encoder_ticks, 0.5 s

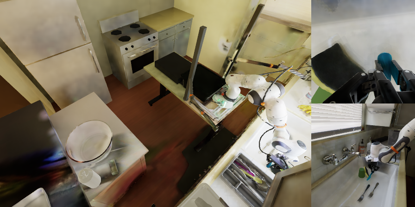R joints -46 49 28 -102 -50 144 -71, 605 -240 60, 2 -15 -99, -99 9 -4, 22. Camera 283 -1214 1348, -49 39 -78, 63 78 0
1520,2608,2363,888,1476,3682,1242,22

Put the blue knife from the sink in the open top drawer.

1441,2326,2435,584,1507,3842,1417,0
